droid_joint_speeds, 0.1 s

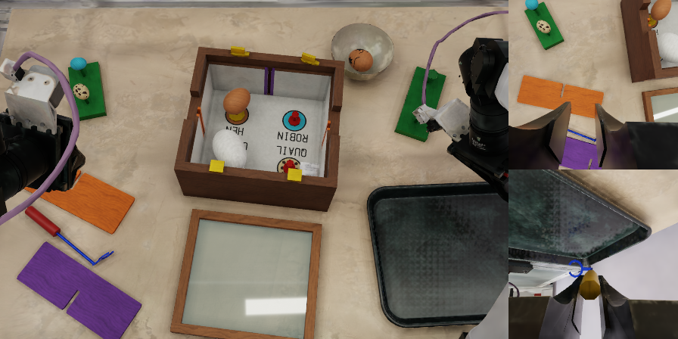R joints -3 112 89 -79 19 -41, 287 -401 110, -24 -31 -92, 65 -76 9, 17. L joints -2 63 55 -33 11 9, 310 270 202, 73 -21 -65, -27 -96 0, 30. Camera 0 2 855, 40 0 -92, -1 -100 0

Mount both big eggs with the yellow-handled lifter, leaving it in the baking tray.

[-0.08, 0.14, -0.12, 0.12, 0.13, -0.07, 1.00, 0.00, 0.00, 0.00, 0.00, 0.00, 0.00, 0.67]
